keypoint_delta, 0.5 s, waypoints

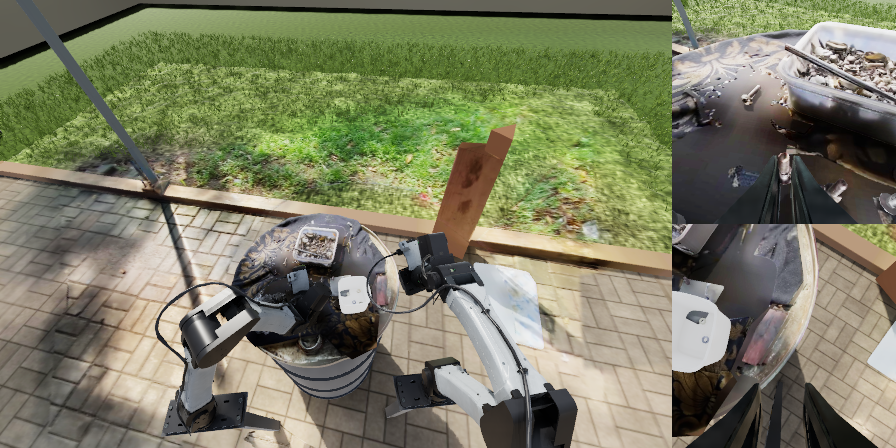R 186 702 363, -18 87 46, 93 0 37, 30. L -150 843 431, -25 42 87, 96 -2 28, 12. Camera 877, -2 78 63, 100 3 0

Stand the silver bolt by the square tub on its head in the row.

R500500500496500498504500502 L499513499494505496502503499
